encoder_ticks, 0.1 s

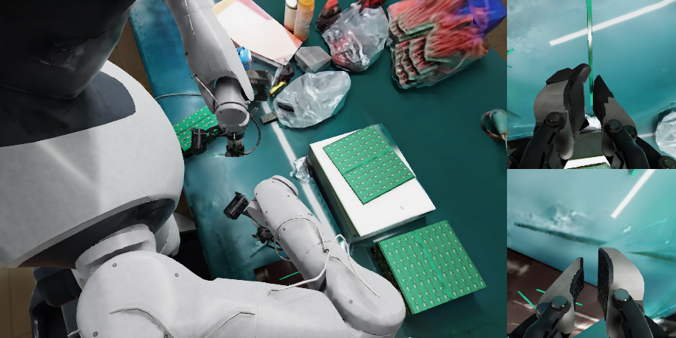R joints -4 -58 -34 -107 -43 -24 55, 272 -122 50, 0 0 -100, 90 44 0, 11. L joints -14 -66 44 -109 142 -40 28, 299 127 111, 0 0 -100, 44 90 1, 2. Camera 105 -336 968, 22 40 -89, 88 -48 0
2004,1391,1660,830,1562,1779,2673,11,1888,1302,2546,808,3660,1594,2370,2

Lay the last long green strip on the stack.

1982,1333,1688,861,1613,1821,2710,11,1873,1389,2562,769,3644,1576,2347,0
